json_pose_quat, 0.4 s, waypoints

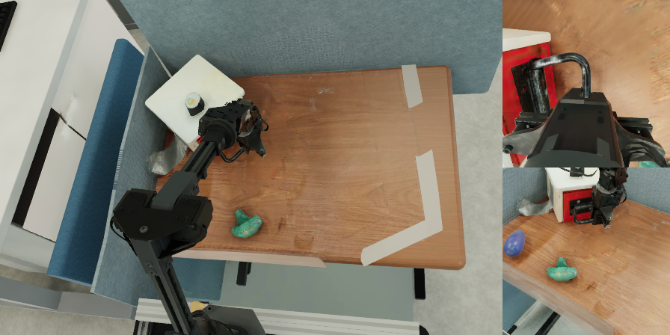R 379 18 42, 16 26 -95, -54 -79 -30, 8. Camera 15 -248 765, 38 30 -87, 17 -95 -25
{"arm": {"position": [0.379, 0.018, 0.042], "rotation": [0.147, -0.945, 0.289, -0.038], "gripper": 0.008}}

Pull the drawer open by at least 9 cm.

{"arm": {"position": [0.344, -0.037, 0.042], "rotation": [0.148, -0.946, 0.285, -0.037], "gripper": 0.000}}
